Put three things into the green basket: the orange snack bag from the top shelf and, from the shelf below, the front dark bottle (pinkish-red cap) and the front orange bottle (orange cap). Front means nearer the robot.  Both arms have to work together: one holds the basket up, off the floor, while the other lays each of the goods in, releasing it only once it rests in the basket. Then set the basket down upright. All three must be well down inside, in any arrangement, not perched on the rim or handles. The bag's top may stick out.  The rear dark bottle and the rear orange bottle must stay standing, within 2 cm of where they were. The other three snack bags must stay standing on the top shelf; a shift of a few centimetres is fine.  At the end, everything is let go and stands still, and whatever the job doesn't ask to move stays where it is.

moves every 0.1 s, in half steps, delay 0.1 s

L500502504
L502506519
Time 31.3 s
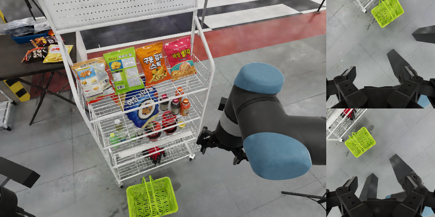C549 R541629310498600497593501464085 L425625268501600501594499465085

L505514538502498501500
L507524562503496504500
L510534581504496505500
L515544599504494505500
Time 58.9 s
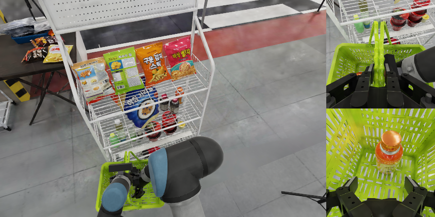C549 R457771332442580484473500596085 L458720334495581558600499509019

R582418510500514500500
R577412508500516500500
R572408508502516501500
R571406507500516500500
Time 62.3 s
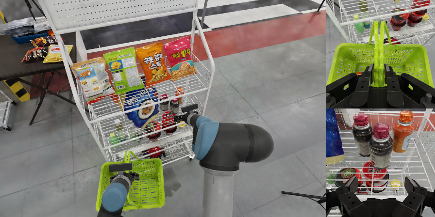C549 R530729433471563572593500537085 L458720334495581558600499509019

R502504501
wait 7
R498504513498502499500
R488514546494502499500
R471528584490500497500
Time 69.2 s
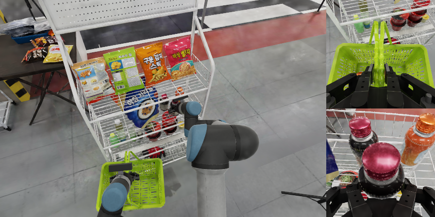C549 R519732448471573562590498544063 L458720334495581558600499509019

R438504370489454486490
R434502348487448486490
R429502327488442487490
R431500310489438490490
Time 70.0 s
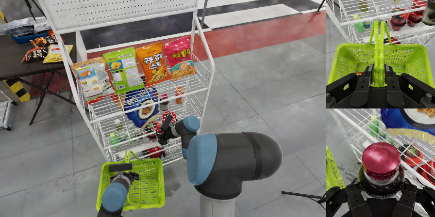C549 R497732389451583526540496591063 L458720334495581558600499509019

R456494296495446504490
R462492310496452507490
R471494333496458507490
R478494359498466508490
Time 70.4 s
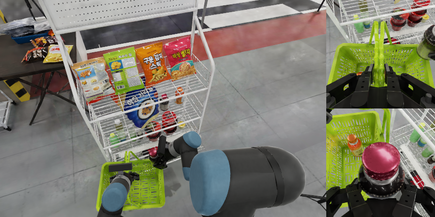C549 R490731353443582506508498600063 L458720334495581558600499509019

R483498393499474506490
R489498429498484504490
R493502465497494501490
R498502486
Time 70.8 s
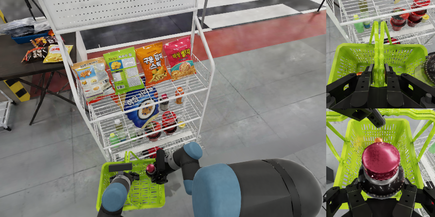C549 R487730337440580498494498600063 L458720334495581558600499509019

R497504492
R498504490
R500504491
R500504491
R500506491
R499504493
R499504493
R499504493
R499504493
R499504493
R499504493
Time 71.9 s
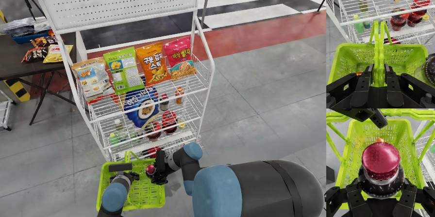C549 R487729336440580497494498600063 L458720334495581558600499509019

R498504495
R499502497
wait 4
R492510503500498500490
R474534511500494500490
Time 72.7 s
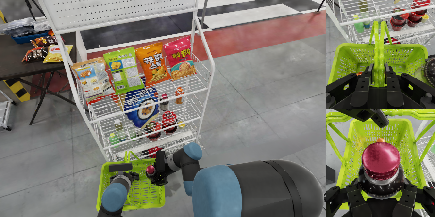C549 R487730335440580497493499600063 L458720334495581558600499509019

R447570520500488500490
R420606525500482500490
R401638515500478500490
R392662501498476499490
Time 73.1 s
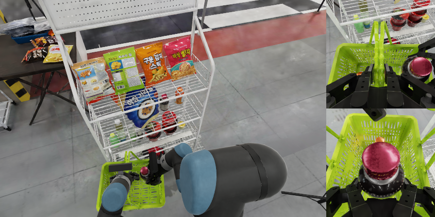C549 R476743338440580492485499599063 L458720334495581558600499509019

R395672482498476499490
R407664471498478499490
R429638464500482500490
R455592473500488500490
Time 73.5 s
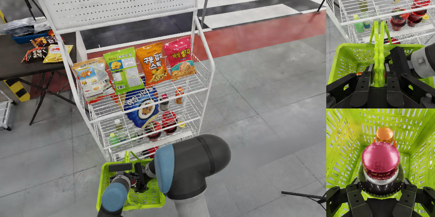C549 R458773336442580483471500596063 L458720334495581558600499509019

R480542486
R495510497
hold
hold
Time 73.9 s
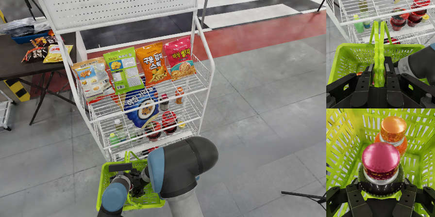C549 R454781333443580481468500595063 L458720334495581558600499509019

hold
R501504498
R501506498
R500506500
R500506500
R500506500
R501508498
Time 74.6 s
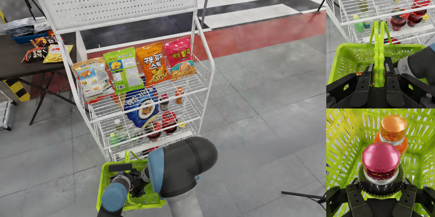C549 R454782333443580481467500595063 L458720334495581558600499509019

R500508500
R500508500
R500506500
R500506500
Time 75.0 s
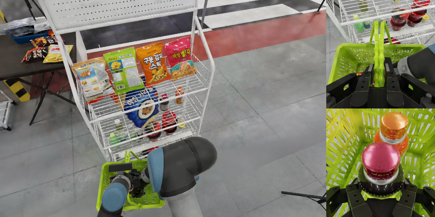C549 R454783333443580481467500595063 L458720334495581558600499509019

R500504500
R500506500
R501506498
R501508498
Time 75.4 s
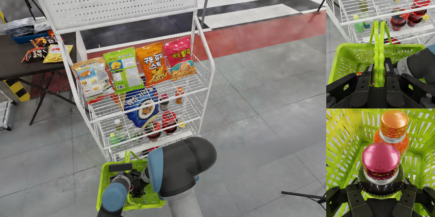C549 R454784333443580481467500595063 L458720334495581558600499509019

R500506500
R500500500
R500500500
hold
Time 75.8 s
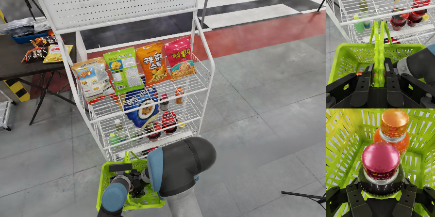C549 R454784333443580481467499595063 L458720334495581558600499509019

hold
R501502498
R501504498
R501504498500500500522
R501504498500500500522
R501502498500500500522
R501502498500500500515
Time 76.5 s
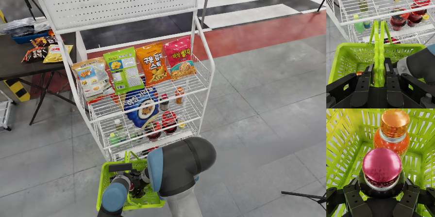C549 R454784333442580481467499595075 L458720334495581558600499509019

R501500498
hold
R515478497498504499500
R528456498498506499500
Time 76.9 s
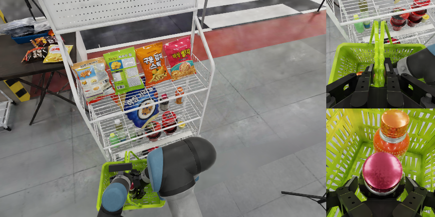C549 R454784333442580481467499595085 L458720334495581558600499509019

R549418500500512500500
R562400502500514500500
R572386503500518500500
R575388507500518500500
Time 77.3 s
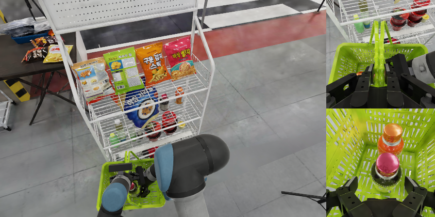C549 R461772333441580484473499596085 L458720334495581558600499509019

R577390508500518500500
R580392507500518500500
R576392509502520501500
R575392511502522501500
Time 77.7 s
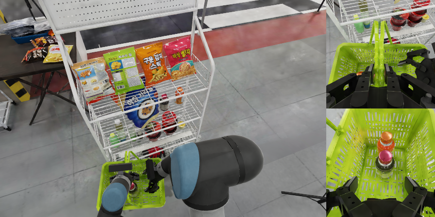C549 R476750334440579491485499599085 L458720334495581558600499509019

R560388528501526503500
R548386542501530507500
R531386558502534510500
R524388564501536512500
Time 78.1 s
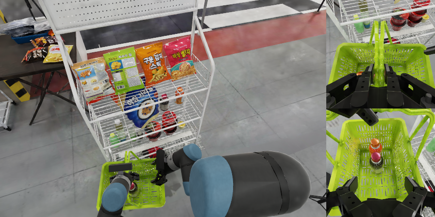C549 R486730340437578503502498600085 L458720334495581558600499509019

R519388568501536512500
R519388568501536512500
R520388571502536510500
R519388573504538511500
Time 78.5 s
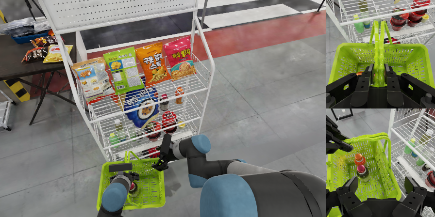C549 R489712350434574516521498598085 L458720334495581558600499509019

R518390579504536511500
R516392582504536511500
R513396590504534509500
R511400593506534510500
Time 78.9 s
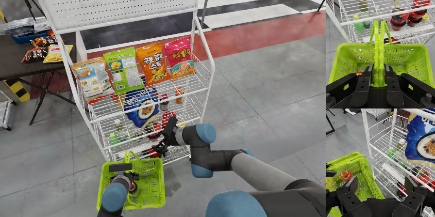C549 R492691366435568533545499589085 L458720334495581558600499509019

R508408598509534509500
R506412602507532508500
R503420605508532506500
R502422606508530506500
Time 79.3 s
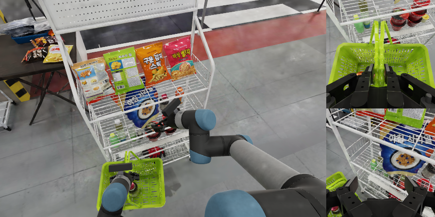C549 R494674384440563550563498578085 L458720334495581558600499509019

R499428607508532506500
R501428608508530506500
R500428610508530506500
R501428608510530507500
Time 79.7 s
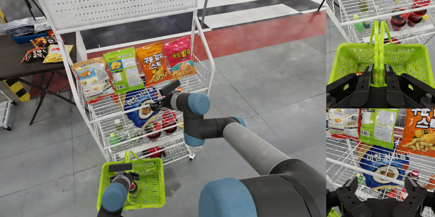C549 R494660404449558564577497564085 L458720334495581558600499509019

R498428609510532507500
R499430607508532506500
R500430610508530506500
R501430608508530506500
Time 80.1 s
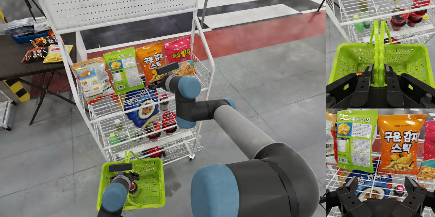C549 R494646424461551576588497548085 L458720334495581558600499509019

R501430608508530506500
R499430607508530506500
R501432608507530508500
R499434607507530508500
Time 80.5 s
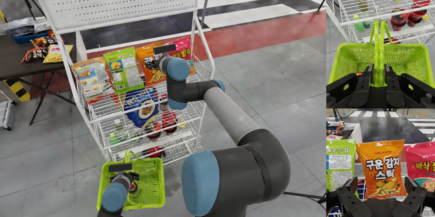C549 R494632444474545585595498530085 L458720334495581558600499509019

R501462568504520505500
R499488529502508501500
R502506501
hold
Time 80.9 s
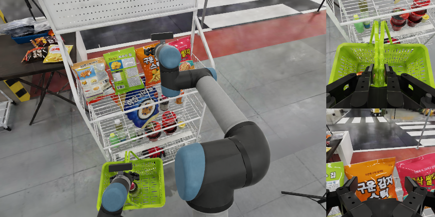C549 R494625455482542589598500520085 L458720334495581558600499509019

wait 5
R501502507
R496502525500502500500
R493500550500504500500
R490500573502508501500
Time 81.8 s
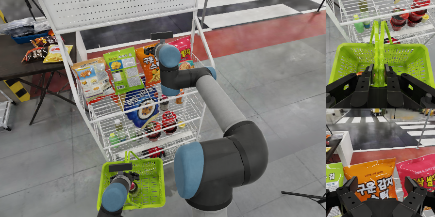C549 R493625458483542589598500519085 L458720334495581558600499509019

R487502583503510499500
R483508586504510500500
R483514581504510500500
R484518571504510502500
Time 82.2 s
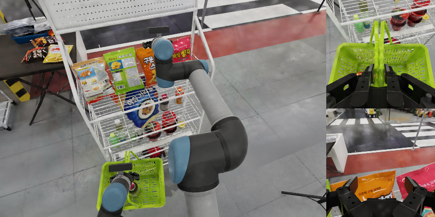C549 R491626473488540591599499513085 L458720334495581558600499509019

R486520558504510502500
R489520544504508502500
R491518531502506501500
R492512516
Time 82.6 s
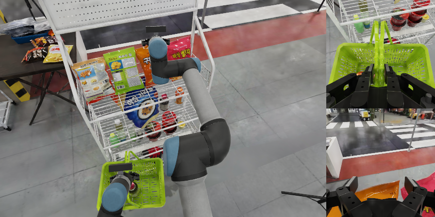C549 R490629483493538592600500507085 L458720334495581558600499509019

R493506505
R496502500
R496500498
R496500498
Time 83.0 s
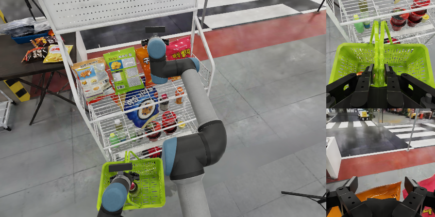C549 R490630485494538592600500506085 L458720334495581558600499509019

R496498498
R496494498
R496494498
R496496498
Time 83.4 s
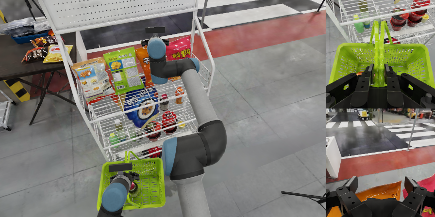C549 R490631485494538592600500506085 L458720334495581558600499509019

R496496498
R496496498
R496496498
R496496498
R496496498
R498496499
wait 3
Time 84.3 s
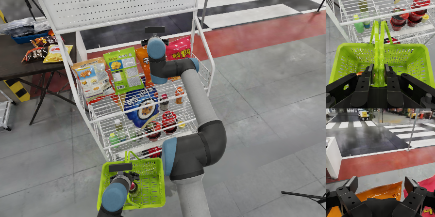C549 R489630484494538592600500506085 L458720334495581558600499509019

hold
R500502500
hold
R500504500
R500504500
R500506500
R501504498
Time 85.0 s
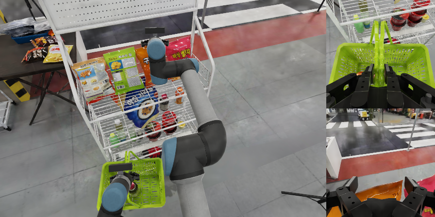C549 R489631485494538592600500506085 L458720334495581558600499509019

R501504498
R501500498
R500500500
R501500498
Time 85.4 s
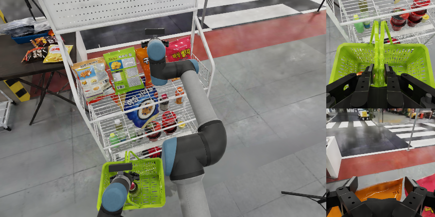C549 R489633485494538592600500506085 L458720334495581558600499509019

R501502498
R501504498
R500502500
R500502500
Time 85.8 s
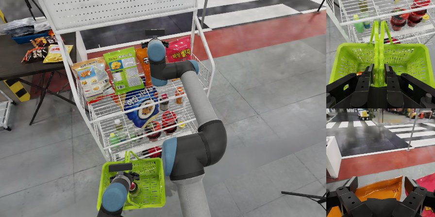C549 R489634485494538592600500506085 L458720334495581558600499509019

hold
R500500500
hold
hold
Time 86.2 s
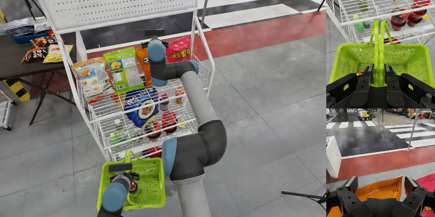C549 R489633485494538592600500506085 L458720334495581558600499509019

hold
R505508491494508508500
R510514480486516515500
R510512476485516517500
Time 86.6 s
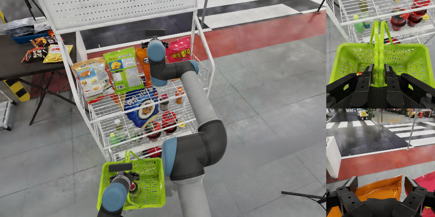C549 R489634484495540592600503504085 L458720334495581558600499509019

R510508476484516519500
R509508473483518520500
R508506475485518517500
R508504475486516518500
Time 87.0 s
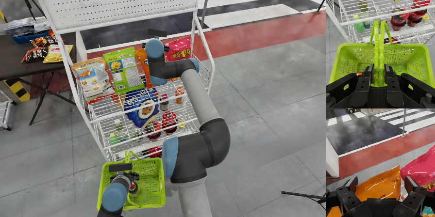C549 R491637480500549587599515491085 L458720334495581558600499509019

R509506473484518519500
R508504475486516520500
R509504473485518517500
R508504471484518519500
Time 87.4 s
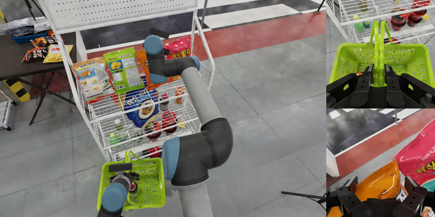C549 R493639475503558582595524479085 L458720334495581558600499509019

R509504473485518517500
R506504474486516518500
R507504472484518519500
R507502472485516517500
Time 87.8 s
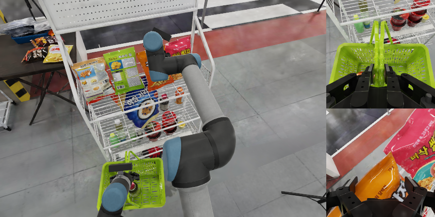C549 R493641471505564576590531468085 L458720334495581558600499509019

R507502472485516517500
R507502472486518520500
R509502473486518518500
R509502473486518518500
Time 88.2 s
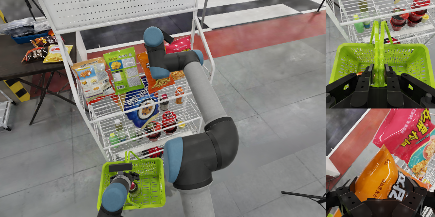C549 R494642466504573568581537455085 L458720334495581558600499509019

R508502471484518519500
R506502474484516519500
R506502474485516517500
R506502474486518518500
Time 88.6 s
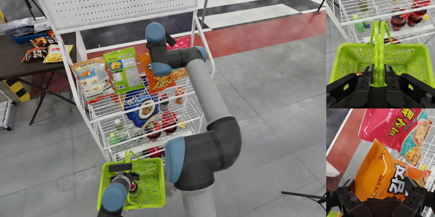C549 R494644461502580560570541442085 L458720334495581558600499509019

R506500474486518518500
R506500476487516516500
R505500478486514515500
R505498478488514514500
